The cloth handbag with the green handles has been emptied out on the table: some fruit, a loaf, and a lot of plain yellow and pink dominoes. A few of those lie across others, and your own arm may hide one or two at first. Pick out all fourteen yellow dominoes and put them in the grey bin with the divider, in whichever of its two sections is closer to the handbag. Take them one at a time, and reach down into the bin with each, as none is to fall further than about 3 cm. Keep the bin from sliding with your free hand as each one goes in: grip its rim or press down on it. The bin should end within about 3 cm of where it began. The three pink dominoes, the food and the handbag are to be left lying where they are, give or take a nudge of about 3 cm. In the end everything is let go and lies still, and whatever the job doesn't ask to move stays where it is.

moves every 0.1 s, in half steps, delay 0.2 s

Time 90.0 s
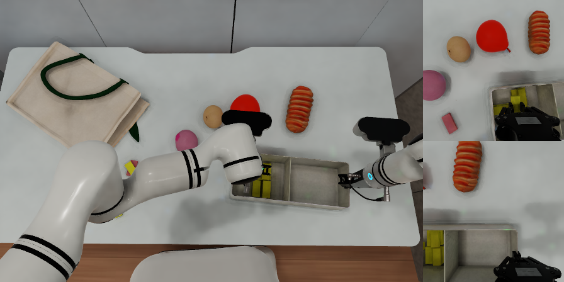C573 R584698281500600500599500489002e577562274 L525698292518597515597484483019e460603266

L508518503502496498490
L506516502500496498490
L504514502e510492499
L506514502e512490501
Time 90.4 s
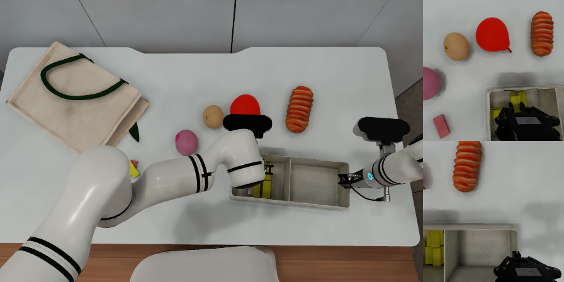C573 R584698281500600500599500489002e577562274 L527702293519597517598483486019e463604264

L506508506
L504508504
L504512500
L504508500
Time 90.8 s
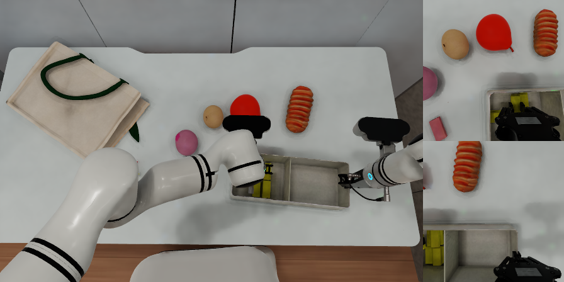C573 R584698281500600500599500489002e577562274 L528705293519597517598483487019e465603264

L506502498
L504498500
L504498500
hold
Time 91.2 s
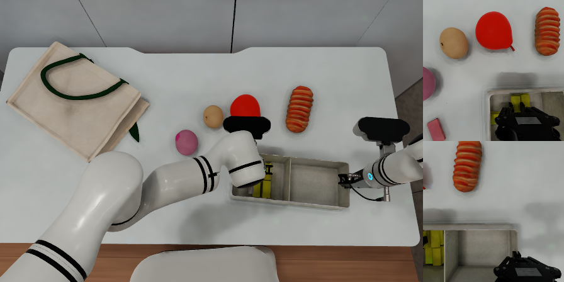C573 R584698281500600500599500489002e577562274 L528706293519597517598483487019e466604263

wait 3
L500498500500500500514
L500498500500500500514
L500498500500500500512
L498496502
L494478498
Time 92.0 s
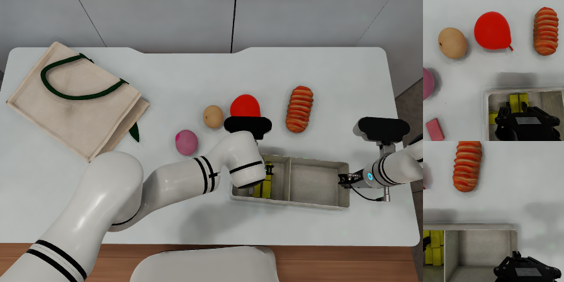C573 R584698281500600500599500489002e577562274 L528706293519597516598483487031e466603263

L490464495500498500500e482466529
L478438496500492502500e473450540
L472414496498488502500
L452432500498488504500
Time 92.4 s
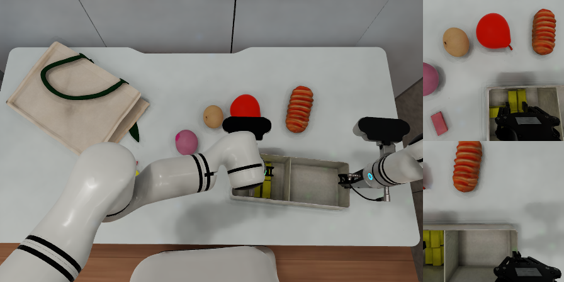C573 R584698281500600500599500489002e577562274 L527700291519597516598482490032e463600266

L433458507498488504500
L447480506498492502500
L445492508498490502500
L434498503498486504500
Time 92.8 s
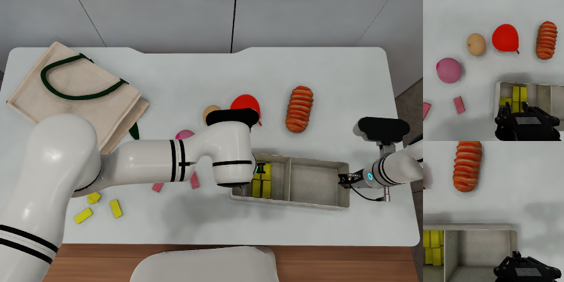C573 R584698281500600500599500489002e577562274 L519689290517597515599484498032e454592273

L419504506498484506500
L421508508496486504500
L421512508496486504500
L419514506496484504500
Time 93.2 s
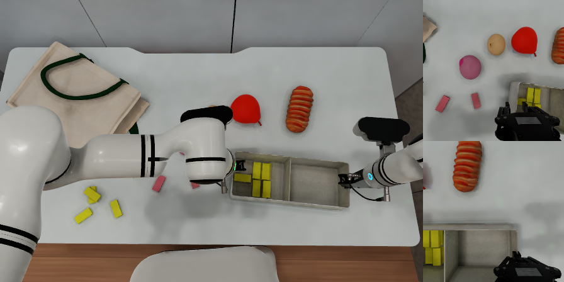C573 R584698281500600500599500489002e577562274 L505688291513598514599486508032e443592275

L421516504496484502500
L421518506496484502500e439516487
L421518506494484504500e441518485
L423518504494484504500
